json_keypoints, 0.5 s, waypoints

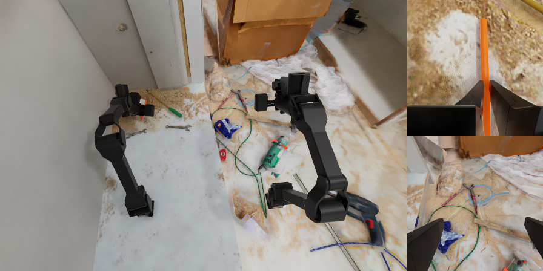R 353 -272 369, 76 2 -65, 3 -100 0, 86. L 514 344 110, 48 -10 -87, -16 -99 2, 4. Camera -97 18 951, 46 -1 -89, -6 -100 -2
{"right": {"points": [261.4, -274.2, 447.1, 351.5, -219.3, 369.3, 354.3, -325.1, 369.7]}, "left": {"points": [456.2, 355.5, 213.9, 512.2, 331.5, 109.8, 516.1, 355.6, 109.2]}}

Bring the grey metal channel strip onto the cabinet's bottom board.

{"right": {"points": [261.3, -274.2, 447.0, 351.5, -219.3, 369.3, 354.3, -325.2, 369.7]}, "left": {"points": [456.2, 355.5, 213.9, 510.9, 323.6, 110.0, 517.4, 363.6, 109.1]}}
